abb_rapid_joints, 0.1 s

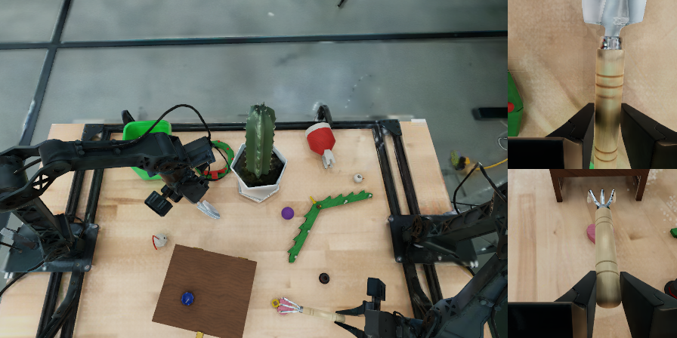R joints 65 90 39 -21 54 70, -187 -214 80, 19 81 -56, 97 -24 -2, 17. L joints 27 106 68 -52 0 65, 142 170 44, 0 0 -100, -79 61 0, 16. Camera -149 -7 843, 40 -2 -91, -3 -100 1
T_ROB_R: MoveAbsJ [65.3,90.1,38.9,-21.2,54.1,70.1], vmax, fine, tool0;
T_ROB_R: g_MoveTo 16.6;
T_ROB_L: MoveAbsJ [27.3,106.0,67.5,-51.9,0.3,64.7], vmax, fine, tool0;
T_ROB_L: g_MoveTo 16.5;

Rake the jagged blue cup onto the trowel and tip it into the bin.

T_ROB_R: g_MoveTo 0.8;
T_ROB_L: MoveAbsJ [27.4,104.4,69.4,-55.3,0.3,64.7], vmax, fine, tool0;
T_ROB_L: g_MoveTo 3.5;
